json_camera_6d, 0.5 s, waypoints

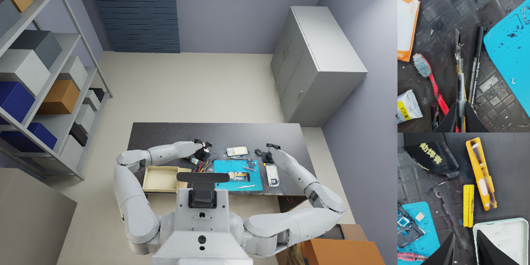R 484 206 1506, 2 41 91, 99 14 -8, 23. L 43 198 1498, 26 55 80, 78 36 -51, 9. Camera 1424, 0 -55 -83
{"right": {"position": [0.484, 0.206, 1.506], "rotation": [0.164, -0.901, 0.402, 0.986, 0.142, -0.084], "gripper": 0.023}, "left": {"position": [0.043, 0.198, 1.498], "rotation": [0.566, -0.755, 0.332, 0.782, 0.363, -0.507], "gripper": 0.009}}

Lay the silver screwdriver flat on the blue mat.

{"right": {"position": [0.484, 0.202, 1.505], "rotation": [0.162, -0.899, 0.406, 0.987, 0.140, -0.084], "gripper": 0.023}, "left": {"position": [0.160, 0.220, 1.483], "rotation": [0.868, -0.488, 0.086, 0.455, 0.715, -0.531], "gripper": 0.000}}
